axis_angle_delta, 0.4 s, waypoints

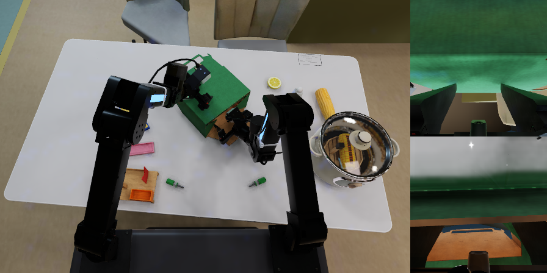R 451 -96 33, 70 61 -38, -65 76 3, 83. L 521 -22 136, 44 -60 -67, 81 59 -1, 70. Camera -3 -4 912, 40 -2 -92, -4 -100 0

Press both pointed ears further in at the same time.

right position: -0.3 -1.6 0.2; rotation: -0.46 -0.22 -0.86 2.7; gripper: 8.4
left position: -1.7 1.0 -2.2; rotation: 0.44 0.87 0.20 3.7; gripper: 7.0
